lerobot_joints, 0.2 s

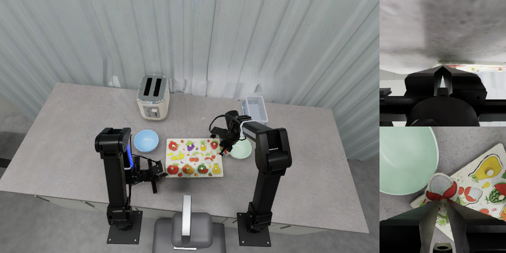R joints 11 114 70 -42 -5 -45, 349 -173 93, 2 11 -99, -83 56 4, 11. L joints 2 128 20 40 54 66, 226 123 16, 23 -80 -55, 96 27 1, 0. Camera -104 19 1037, 52 -1 -86, 2 -100 2
{"right_j1.pos": 11.2, "right_j2.pos": 113.5, "right_j3.pos": 70.3, "right_j4.pos": -42.3, "right_j5.pos": -4.5, "right_j6.pos": -44.9, "right_grip.pos": 12, "left_j1.pos": 1.9, "left_j2.pos": 127.6, "left_j3.pos": 20.2, "left_j4.pos": 40.4, "left_j5.pos": 54.0, "left_j6.pos": 66.3, "left_grip.pos": 0}

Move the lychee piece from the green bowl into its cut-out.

{"right_j1.pos": 12.4, "right_j2.pos": 115.1, "right_j3.pos": 72.5, "right_j4.pos": -44.0, "right_j5.pos": -5.0, "right_j6.pos": -32.1, "right_grip.pos": 0, "left_j1.pos": 2.1, "left_j2.pos": 127.7, "left_j3.pos": 20.5, "left_j4.pos": 38.5, "left_j5.pos": 50.4, "left_j6.pos": 66.7, "left_grip.pos": 0}
